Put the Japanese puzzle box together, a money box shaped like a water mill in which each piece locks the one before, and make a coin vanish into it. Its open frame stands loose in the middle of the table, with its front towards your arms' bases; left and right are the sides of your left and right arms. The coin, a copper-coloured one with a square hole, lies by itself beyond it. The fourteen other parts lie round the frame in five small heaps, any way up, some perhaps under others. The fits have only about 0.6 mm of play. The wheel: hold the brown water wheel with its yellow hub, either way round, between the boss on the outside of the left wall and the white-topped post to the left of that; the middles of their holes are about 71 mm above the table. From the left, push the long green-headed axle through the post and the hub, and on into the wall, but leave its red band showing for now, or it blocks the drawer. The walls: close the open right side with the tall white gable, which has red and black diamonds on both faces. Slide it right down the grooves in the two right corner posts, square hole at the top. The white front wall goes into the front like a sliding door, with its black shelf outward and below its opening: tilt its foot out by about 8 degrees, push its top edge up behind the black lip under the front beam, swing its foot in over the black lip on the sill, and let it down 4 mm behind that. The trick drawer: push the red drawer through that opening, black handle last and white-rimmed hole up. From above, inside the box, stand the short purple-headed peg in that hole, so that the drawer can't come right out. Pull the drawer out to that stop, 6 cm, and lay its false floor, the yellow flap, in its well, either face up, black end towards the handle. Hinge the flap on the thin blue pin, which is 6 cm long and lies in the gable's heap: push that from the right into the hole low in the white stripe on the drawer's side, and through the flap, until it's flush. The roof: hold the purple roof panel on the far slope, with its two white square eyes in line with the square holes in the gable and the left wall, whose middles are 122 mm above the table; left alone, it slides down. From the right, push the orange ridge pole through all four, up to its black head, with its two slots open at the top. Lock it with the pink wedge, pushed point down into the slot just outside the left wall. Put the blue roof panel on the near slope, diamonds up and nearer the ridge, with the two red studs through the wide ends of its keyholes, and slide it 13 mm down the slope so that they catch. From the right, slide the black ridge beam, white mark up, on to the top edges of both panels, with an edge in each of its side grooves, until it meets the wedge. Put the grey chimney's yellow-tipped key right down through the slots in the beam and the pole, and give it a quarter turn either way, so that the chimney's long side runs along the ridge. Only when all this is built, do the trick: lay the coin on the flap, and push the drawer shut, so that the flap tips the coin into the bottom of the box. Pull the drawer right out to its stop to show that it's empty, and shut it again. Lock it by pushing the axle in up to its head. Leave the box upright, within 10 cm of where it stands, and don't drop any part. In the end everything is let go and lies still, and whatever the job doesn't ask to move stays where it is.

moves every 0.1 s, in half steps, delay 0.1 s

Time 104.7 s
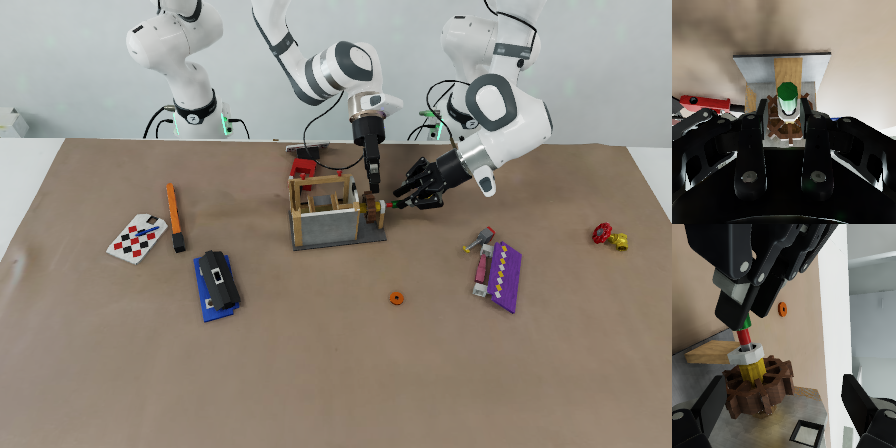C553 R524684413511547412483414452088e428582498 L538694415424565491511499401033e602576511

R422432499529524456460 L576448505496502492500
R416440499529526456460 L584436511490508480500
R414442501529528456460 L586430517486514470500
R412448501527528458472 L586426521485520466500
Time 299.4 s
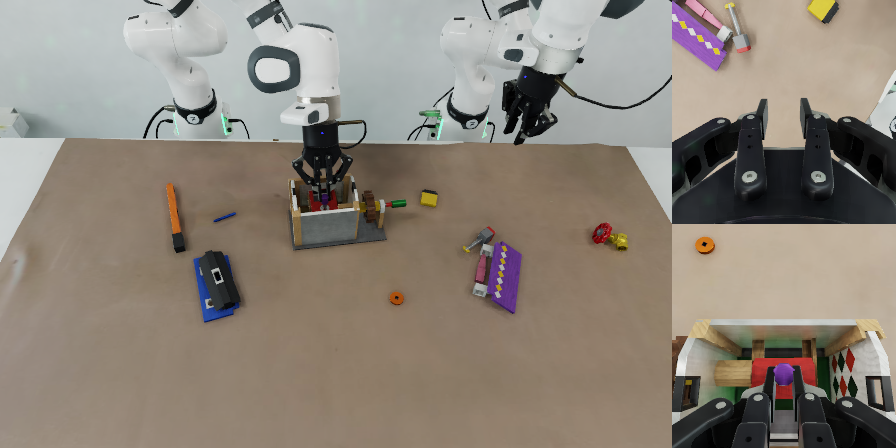C553 R496688408507586450401499485016e414576505 L594654424501600500465500594033e615579542

R500518500
R500520500
R500518500
R502518502
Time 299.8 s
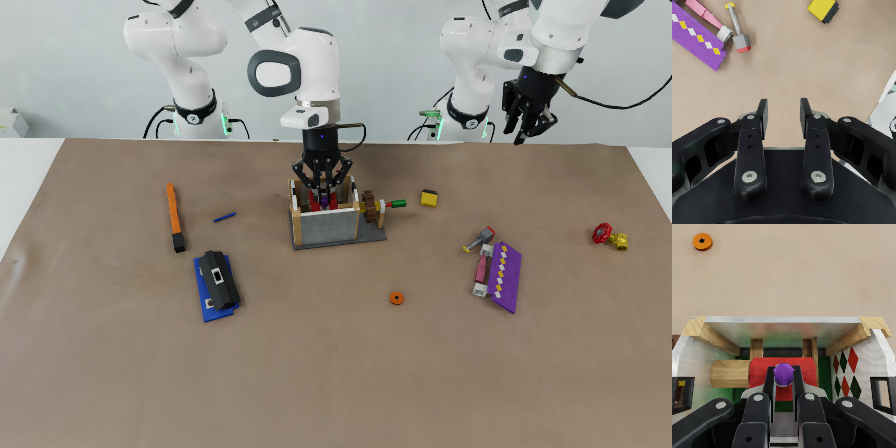C553 R496691408507586450401499485016e414577503 L594654424501600500465500594033e615579542

R500518500
R500516500
R500516500
R500518500
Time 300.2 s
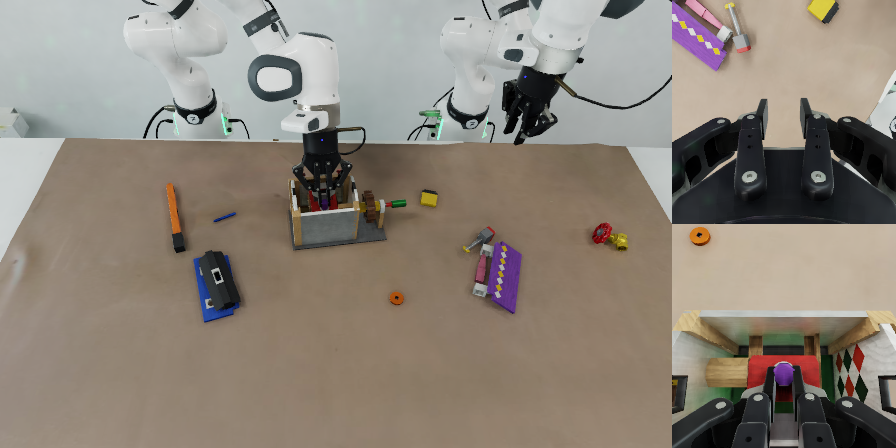C553 R496693409507586450401499485016e414577502 L594654424501600500465500594033e615579542

R500516500
R500516502
R500516502
R500516502
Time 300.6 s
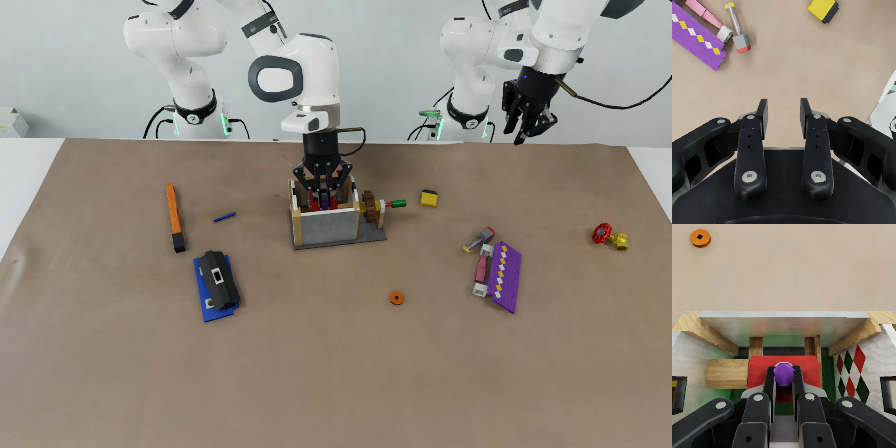C553 R496693408507586449401499485016e414577501 L594654424501600500465500594033e615579542

R500516502
R500500500500500500490
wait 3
R500500500500500500516
R500500500500500500516
R500500500500500500516
